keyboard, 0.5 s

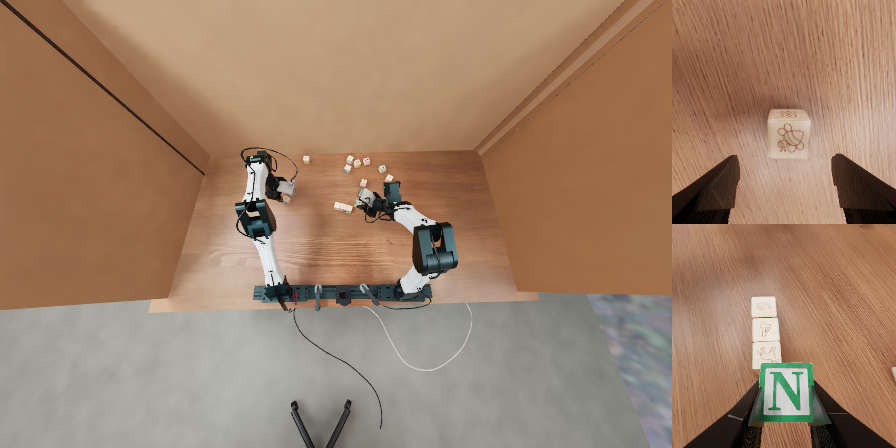R 119 820 373, -69 64 34, 38 -8 92, 29. L -261 851 433, 18 98 -6, -20 -3 -98, 61. Camera 906, 1 95 32, 100 -1 0

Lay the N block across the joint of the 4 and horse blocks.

R> a27 f9 s4 k1 q3 x12
